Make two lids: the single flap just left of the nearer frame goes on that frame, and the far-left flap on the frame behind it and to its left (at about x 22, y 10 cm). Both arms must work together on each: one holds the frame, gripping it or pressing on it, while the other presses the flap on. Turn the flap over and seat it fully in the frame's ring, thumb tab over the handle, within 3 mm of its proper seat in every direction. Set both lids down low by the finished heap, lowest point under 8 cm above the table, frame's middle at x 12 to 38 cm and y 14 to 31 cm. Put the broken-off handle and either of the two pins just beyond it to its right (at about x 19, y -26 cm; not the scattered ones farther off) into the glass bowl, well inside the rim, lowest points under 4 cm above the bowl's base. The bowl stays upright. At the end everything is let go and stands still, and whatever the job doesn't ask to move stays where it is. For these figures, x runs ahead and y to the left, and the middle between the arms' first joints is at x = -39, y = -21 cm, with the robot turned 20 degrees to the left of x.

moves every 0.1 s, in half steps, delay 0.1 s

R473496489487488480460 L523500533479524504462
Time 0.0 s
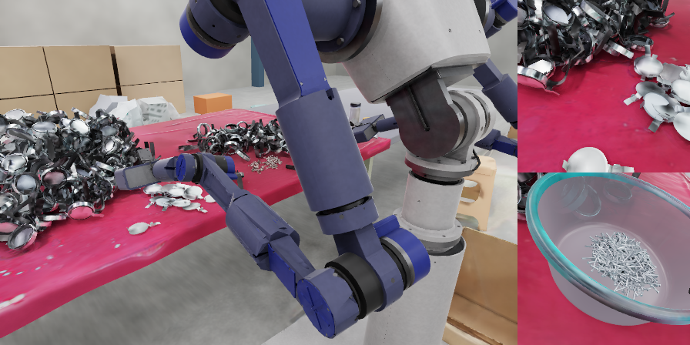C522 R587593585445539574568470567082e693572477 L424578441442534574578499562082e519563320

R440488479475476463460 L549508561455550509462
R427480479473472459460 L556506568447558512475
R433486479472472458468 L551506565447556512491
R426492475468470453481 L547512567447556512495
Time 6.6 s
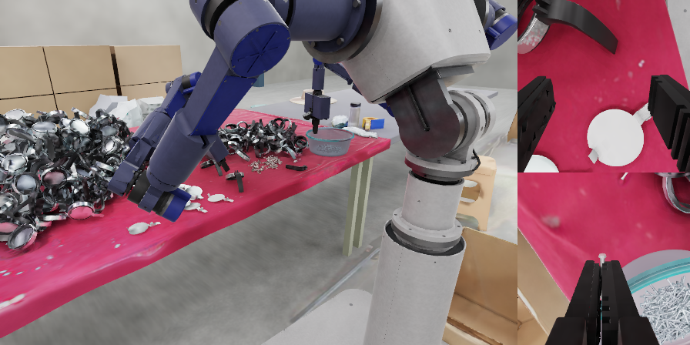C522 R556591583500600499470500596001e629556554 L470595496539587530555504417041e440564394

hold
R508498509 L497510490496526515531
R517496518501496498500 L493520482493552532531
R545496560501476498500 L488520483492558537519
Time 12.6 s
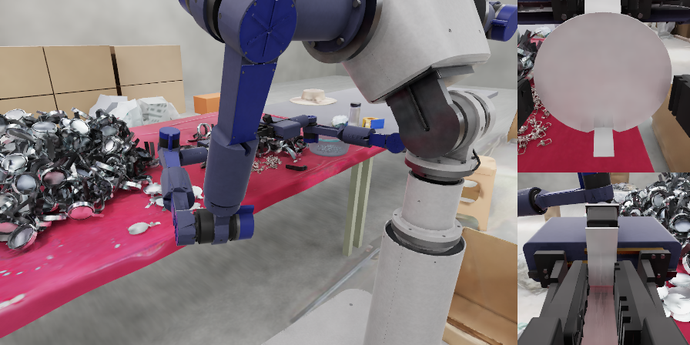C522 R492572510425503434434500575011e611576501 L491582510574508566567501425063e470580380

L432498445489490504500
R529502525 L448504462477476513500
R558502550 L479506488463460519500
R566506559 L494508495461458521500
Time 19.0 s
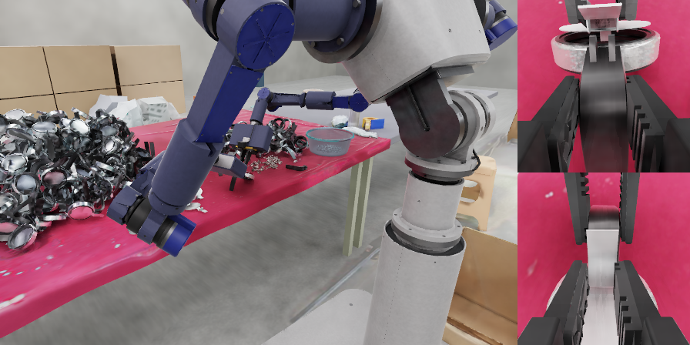C522 R483605520472578445414506551011e585547530 L479609514540562568586500449018e445570378

hold
hold
hold
R500500500500500500514
R501500498500500500511
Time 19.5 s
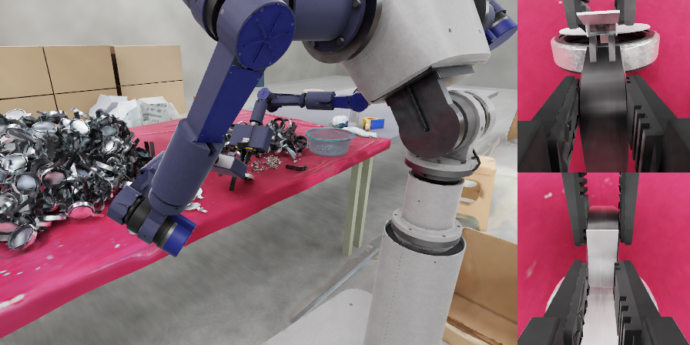C522 R483605520472578445414506551013e585547530 L479609514540562568586500449018e445570378

R502496504505500496505
R504494508511500493500
R514510521505500496500
R523528536
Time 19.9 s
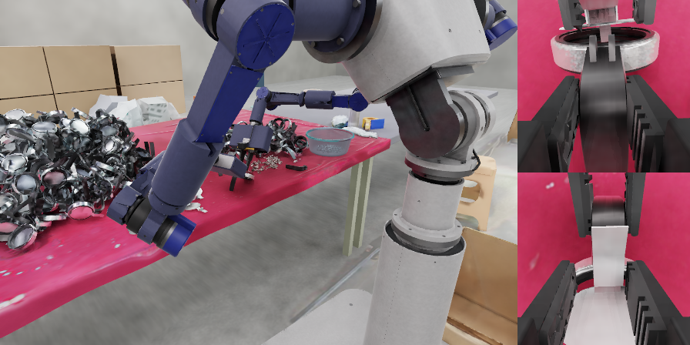C522 R484605520475581447414506551022e585546530 L479609514539562568586500450018e445570378

R519530527
R513526515
R501518498
R496514489
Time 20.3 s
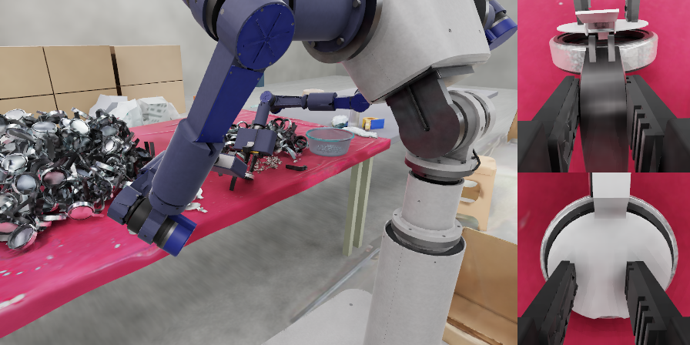C522 R487611526475582448414506551022e587547532 L480609515539562568586500450018e446570378

R497512488
R497510490
R498506496
hold
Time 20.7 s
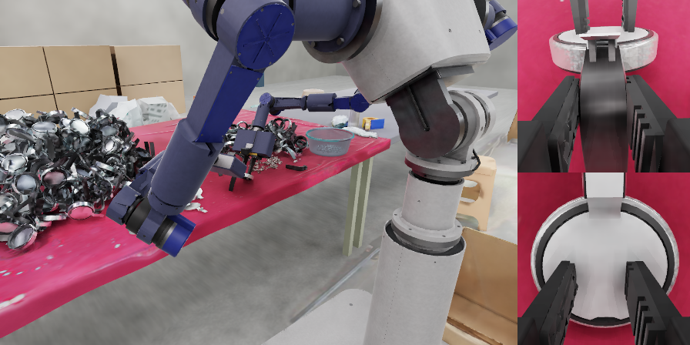C522 R486612525474581448414505551022e586547532 L479609514539562568587500450018e445570377

hold
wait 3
R502502497
hold
R500504497
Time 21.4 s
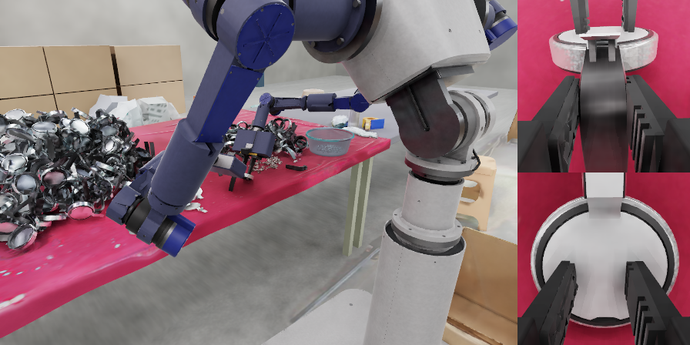C522 R486612525474581448414505551022e586547531 L479609514539562568587500450017e445570377

hold
hold
hold
hold
R524466528501508496513
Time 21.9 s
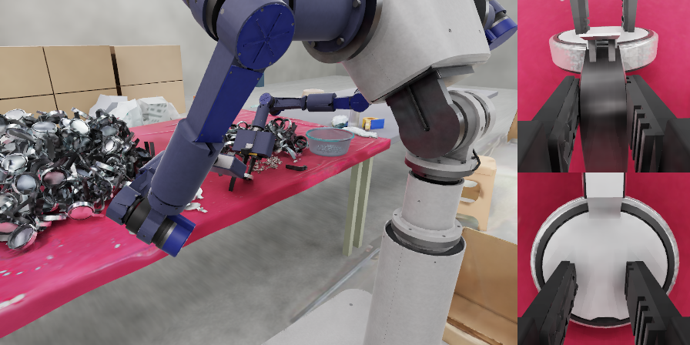C522 R486612525474581448414505551022e587548532 L479609514539562568587500450017e445570377

R546430558503516492513
R563452559509542482505 L497444500
R571484545512566471500 L493390502
R579500538512572469500 L451400521502482501490
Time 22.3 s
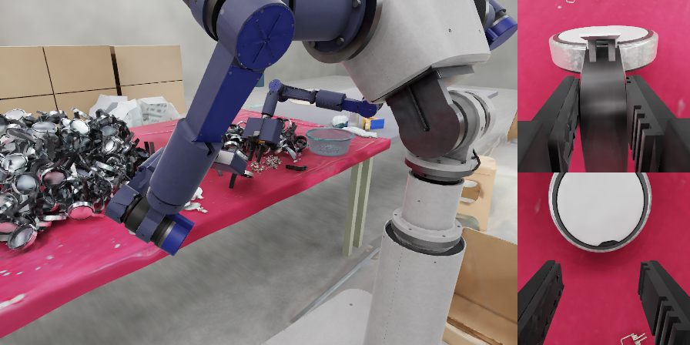C522 R496603534472586458430512571034e596554535 L480603514540563567586499449017e444570378

R578496543512574469500 L415432535502464501490
R579496541512572469500 L395468541502456501490
R578498540512572469500 L387494542503454500490
R579496538512574469500 L379502543500452500490
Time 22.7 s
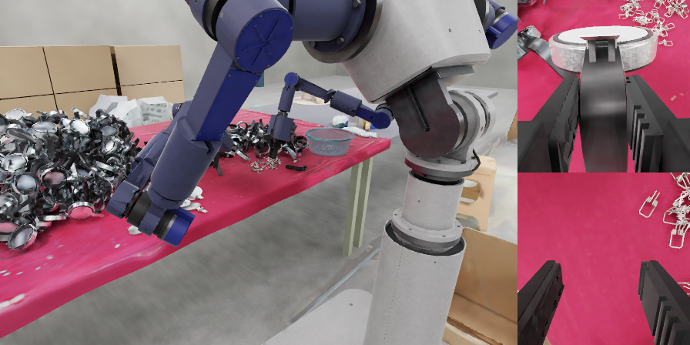C522 R513603543478596481483516597034e607562533 L461590521520562576597500474017e444569382

R577494534512572469500 L381500542500454500490
R576494536512572469500 L385498540500454500490
R577494537512574469500 L383496544500452500490
R543496520506540482500 L387502542502452501490
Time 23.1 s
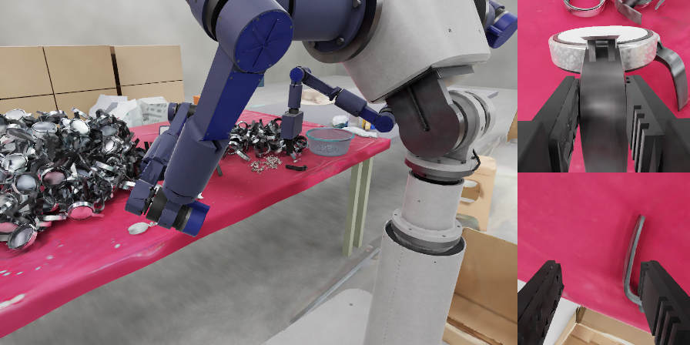C522 R530602551496600498541504591034e609565531 L435591530493562578599499510017e449571389

R509500505501506496500 L386506543502450501490
L426554531500468500490
L464598517499490502490
L486592505
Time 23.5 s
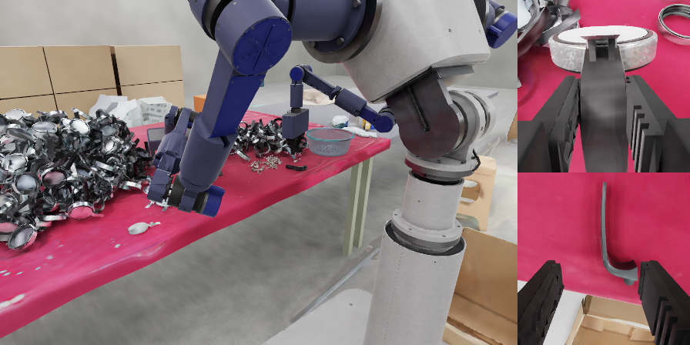C522 R533602553501600500550500586034e608565530 L415598538471562573593500537017e455570400

L500560500
L503530500
L500506500
hold
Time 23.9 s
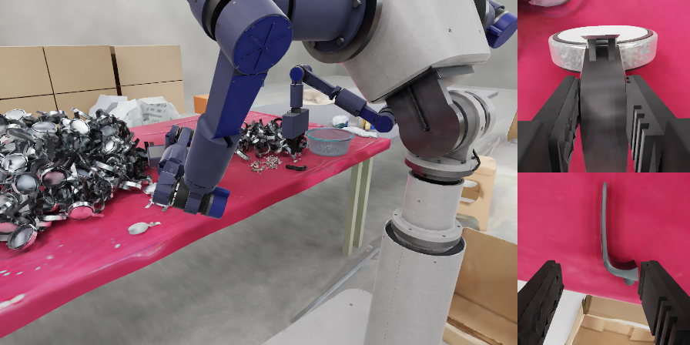C522 R533602553501600500550500586034e609565530 L413609537470562572592500538017e457571400

hold
R502550501500496500500 L500500500500500500525
R502600504500492500500 L500500500500500500525
R504590501 L503476482500500500518
R503558500 L507452465
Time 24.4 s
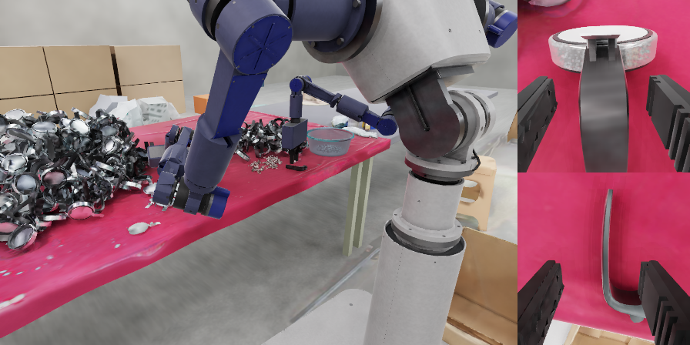C522 R533614553500600499548500588034e611567529 L414608537470562572592500538040e457571399

R500530500 L512448461
R501514498 L514448463
R500504500 L509472479
L502494494
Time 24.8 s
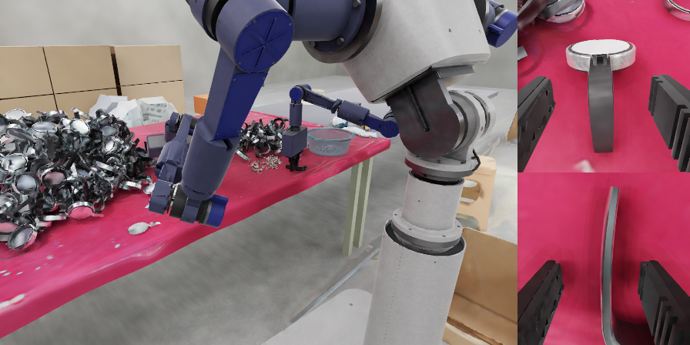C522 R533619553500600500547500588034e613568527 L417597530470562573592500538041e457573394

hold
hold
R502500501500500500466 L503488447484524505530
R500500500502500501466 L506476391466548512530
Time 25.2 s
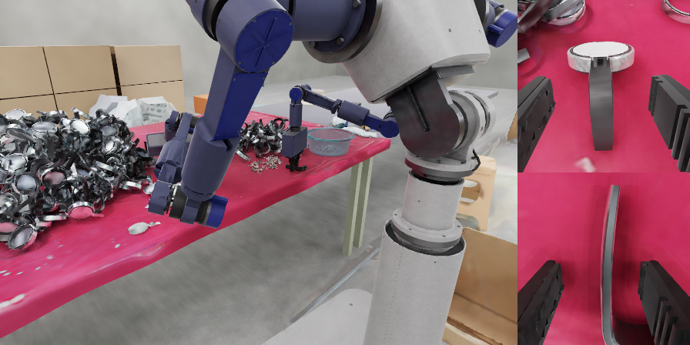C522 R533619553500600499547500588028e613568527 L418597528473564572594501534048e454572392

R500500500500500500479 L499476368460554512517
L501478367459556511500
R496440499 L502484370460554512500
R494382498500502503500 L500492366460554512500
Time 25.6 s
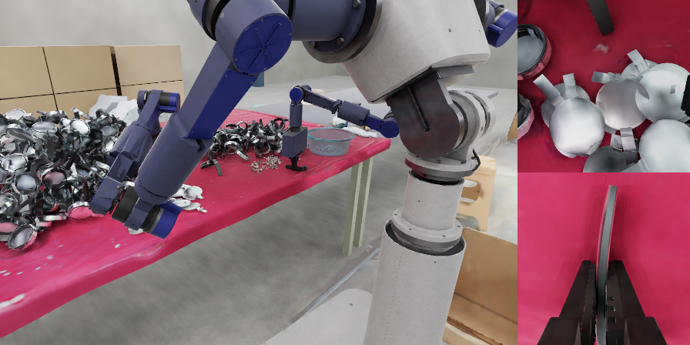C522 R534618553501600499547500588004e612568528 L419593501493582557598515491071e436564378

R509376517500498503500 L500506369460554512500
R526386538500494500497 L499518368459554511500
R549424568501466498498 L500530369459554511500
R566456589502436501498 L499538370460552512500
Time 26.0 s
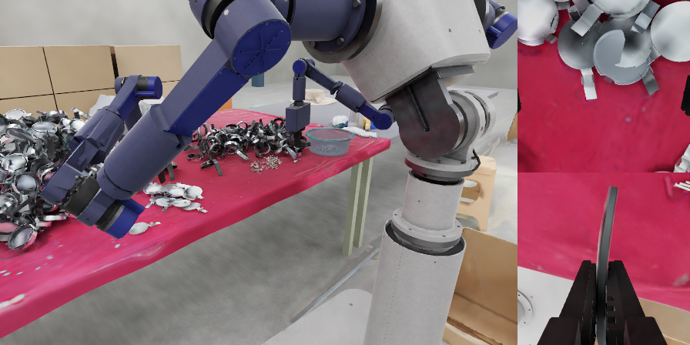C522 R537594558500600499541501591004e611562536 L419596472503595530584514447071e425556368

R575482599502438501498 L502542373461552511500
R579496607501444498498 L503546368460552512500
R577498603501442498498e590456580 L497532425477528507500
R581496605500442500498e593450577 L495518474493508502500
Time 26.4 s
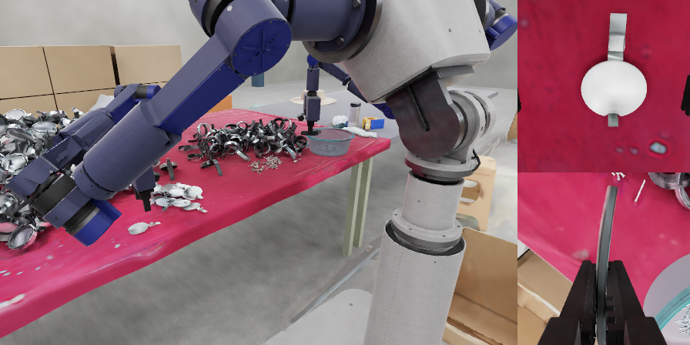C522 R552590579500600500493500600004e625556553 L420605447501600503557502418071e421551360

R583500605500442500498 L498508496
R580502602501442498498
R573520595501446498498
R565538586500450500498
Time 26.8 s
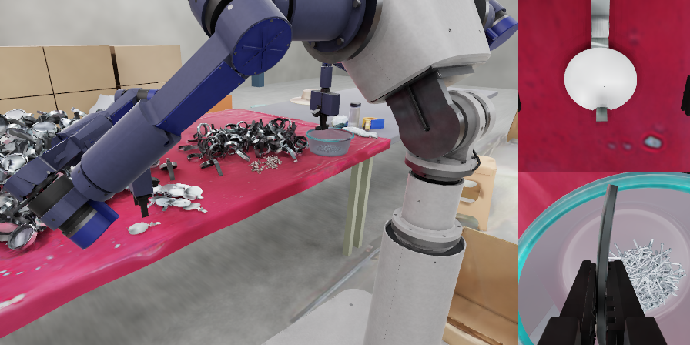C522 R568591600500600500450500586004e642547565 L419606445500600501555501417071e421551359

R542582550500474500498
R518620516
R507602498
R502568497
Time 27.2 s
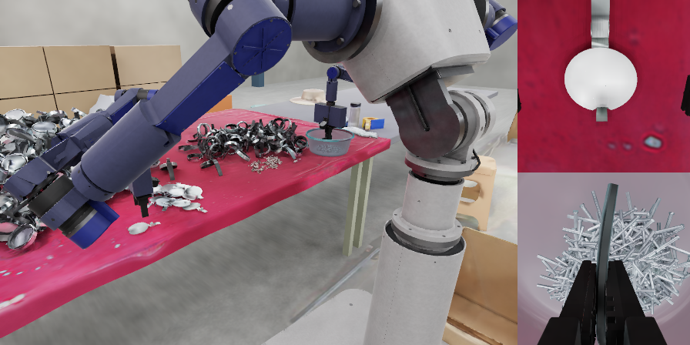C522 R576609610500600500436500577004e649547565 L419606445500600501555501417071e421551359

R501534498
R501508498
hold
hold
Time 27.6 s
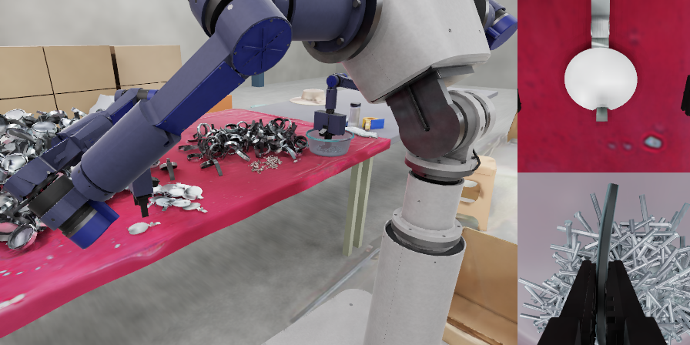C522 R576615610500600500436500577004e649549563 L419606445500600501555501417071e421551359

R500500500500500500538 L485538493
R500500500500500500538 L473576486
R499452502500500500526 L484566488
R499406504500500500509 L500544497
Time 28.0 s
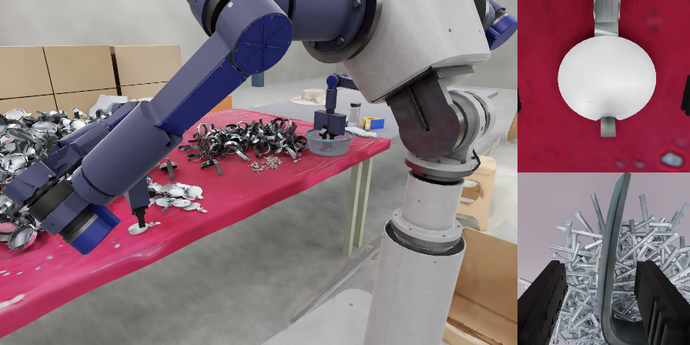C522 R576614609501600500436501577035e649549564 L416616444500600501555501417071e422552357

R498392506 L503522502
R500402503 L501510498
R502444501 L500504500
R499484502
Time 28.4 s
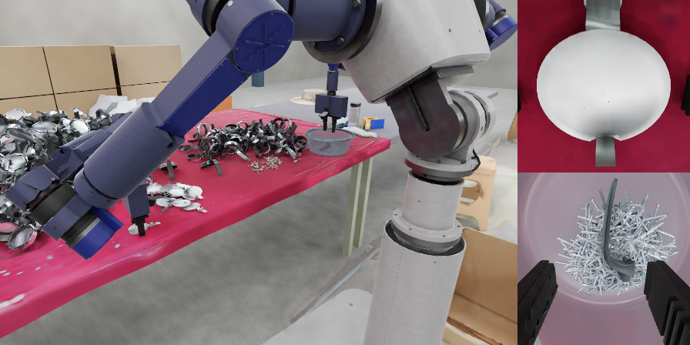C522 R576594610500600500436500577040e649543568 L416620443500600501555501417071e423553356

hold
hold
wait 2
R465492453485500516534 L500500500500502500469
R429484405469500534534 L500500500500502500469
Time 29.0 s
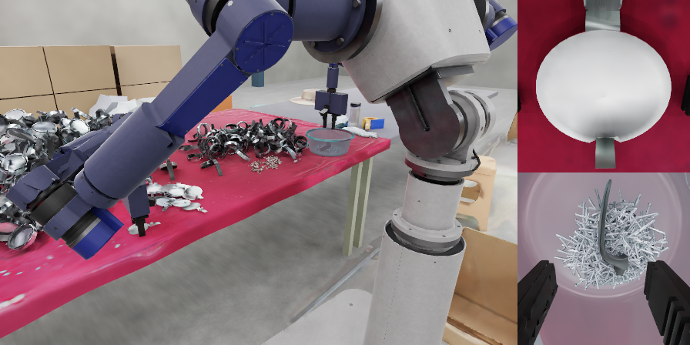C522 R575592608498600498436500577046e649543568 L416620443500600501555501417065e423553356

R419478395467498540522 L500500500500500500481
R417476398467498540505 L500500500500500500486
R418476396467500540500 L503440502500500500486
R419474395467500540500 L505380506500498500486
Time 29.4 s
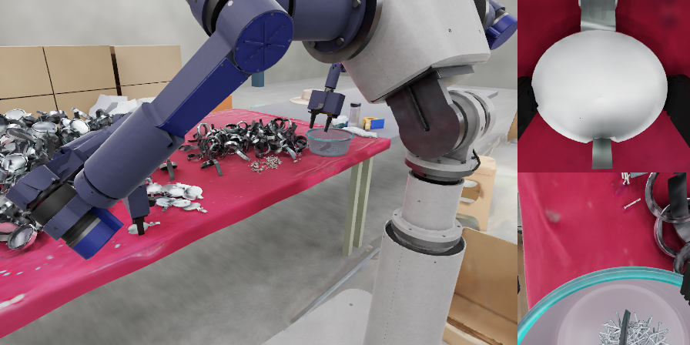C522 R558588587470592474436501577074e647552561 L417618443500600501555500416055e423553356

R421474396465498539500 L541396545517498481490
R420474398465498539500 L583434576531498460490
R420474398467498540500 L600460587533496454490
R421474396467498540500 L598472589534496456490
